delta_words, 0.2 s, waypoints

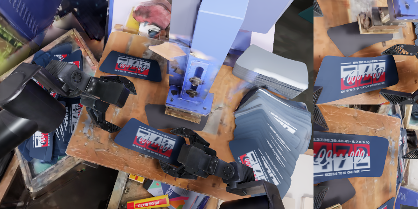R 29 784 129, -64 67 38, 38 -16 91, 89. L -82 731 222, 48 87 -8, -37 12 -92, 103. Camera 841, 0 95 32, 100 0 0

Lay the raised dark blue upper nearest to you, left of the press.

R right 0 tipaway 0 close 3 L right 4 near 60 tipaway 2 ccw 1 tipright 3 open 1
